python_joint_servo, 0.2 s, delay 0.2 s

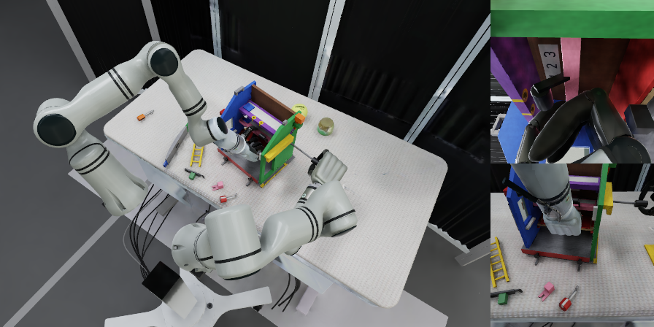R joints 55 -96 -14 -88 -35 105 -3, 461 -205 129, 45 70 -55, 85 -15 50, 18, tips -15 99 106, -32 116 132, -29 87 77, -41 86 60, -60 81 54. L joints -113 -90 -2 -88 -60 40 -123, 462 25 131, 94 35 3, 3 0 -100, 11, tips 14 97 105, 40 108 134, 36 84 80, 48 85 63, 64 81 53. Camera -136 -338 976, 46 31 -83, 57 -82 0
right.servo_j([0.952, -1.677, -0.240, -1.544, -0.615, 1.824, -0.052])
right.gripper.move(0.018)
right.move_thumb(-0.015, 0.099, 0.106)
right.move_index(-0.032, 0.116, 0.132)
right.move_middle(-0.029, 0.087, 0.077)
right.move_ring(-0.041, 0.086, 0.060)
right.move_little(-0.060, 0.081, 0.054)
left.servo_j([-1.980, -1.571, -0.039, -1.531, -1.050, 0.694, -2.151])
left.gripper.move(0.011)
left.move_thumb(0.014, 0.097, 0.105)
left.move_index(0.040, 0.108, 0.134)
left.move_middle(0.036, 0.084, 0.080)
left.move_ring(0.048, 0.085, 0.063)
left.move_little(0.064, 0.081, 0.053)

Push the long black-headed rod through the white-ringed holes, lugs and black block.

right.servo_j([0.972, -1.696, -0.220, -1.544, -0.597, 1.827, -0.076])
right.gripper.move(0.000)
right.move_thumb(-0.015, 0.098, 0.106)
right.move_index(-0.032, 0.115, 0.132)
left.gripper.move(0.000)
left.move_thumb(0.014, 0.097, 0.106)
